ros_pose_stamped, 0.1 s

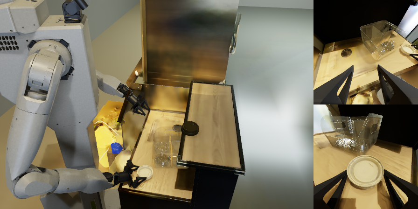R 332 -113 29, 90 35 -26, 36 -93 0, 88. L 400 267 184, 69 -52 -51, -60 -80 0, 60. Camera 306 -1034 1135, 10 82 -56, 99 -12 0
right_pose: {position: {x: 0.3323, y: -0.1128, z: 0.0290}, orientation: {x: -0.782, y: -0.147, z: -0.596, w: 0.110}}
right_gripper: {position: 0.0883}
left_pose: {position: {x: 0.4003, y: 0.2667, z: 0.1844}, orientation: {x: 0.822, y: -0.277, z: 0.472, w: 0.156}}
left_gripper: {position: 0.0603}

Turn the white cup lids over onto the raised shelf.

right_pose: {position: {x: 0.3321, y: -0.1128, z: 0.0290}, orientation: {x: -0.782, y: -0.147, z: -0.595, w: 0.111}}
right_gripper: {position: 0.0825}
left_pose: {position: {x: 0.4005, y: 0.2669, z: 0.1845}, orientation: {x: 0.822, y: -0.277, z: 0.472, w: 0.155}}
left_gripper: {position: 0.0601}
